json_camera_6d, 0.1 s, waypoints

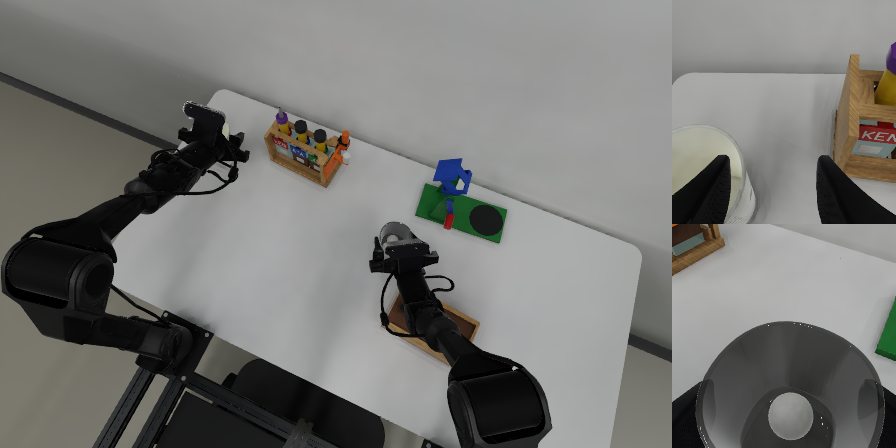R 134 37 848, -13 -62 77, 99 -14 5, 73. L -235 -199 818, 20 -52 83, 94 34 -1, 41. Camera 869, 0 -34 -94
{"right": {"position": [0.134, 0.037, 0.848], "rotation": [-0.074, -0.772, -0.631, 0.989, -0.139, 0.055], "gripper": 0.073}, "left": {"position": [-0.235, -0.199, 0.818], "rotation": [0.280, -0.782, -0.557, 0.940, 0.342, -0.009], "gripper": 0.041}}

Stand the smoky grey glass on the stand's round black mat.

{"right": {"position": [0.144, 0.032, 0.825], "rotation": [-0.073, -0.769, -0.636, 0.989, -0.139, 0.054], "gripper": 0.033}, "left": {"position": [-0.196, -0.213, 0.805], "rotation": [0.305, -0.837, -0.453, 0.933, 0.358, -0.032], "gripper": 0.040}}
